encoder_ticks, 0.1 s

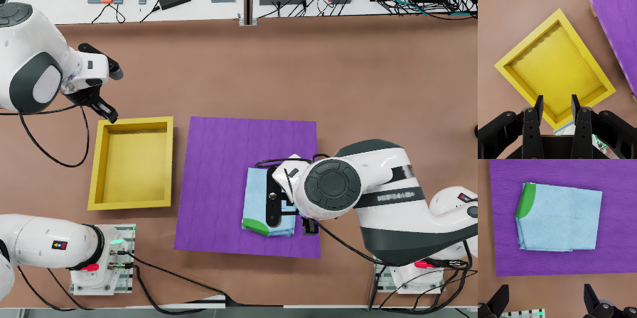R joints 132 -31 -43 -134 -27 102 16, 83 -127 318, 10 -7 -99, 99 -5 11, 89. L joints -7 -37 -10 -144 -6 106 21, 334 405 340, 0 0 -100, -59 -81 0, 40. Camera -42 23 1043, 32 2 -95, -1 -100 -3
3555,1697,1563,525,1741,3208,2230,89,1969,1623,1933,409,1984,3259,2287,40

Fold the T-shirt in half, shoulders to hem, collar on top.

3553,1705,1571,521,1718,3219,2236,89,1969,1623,1933,409,1984,3259,2287,40
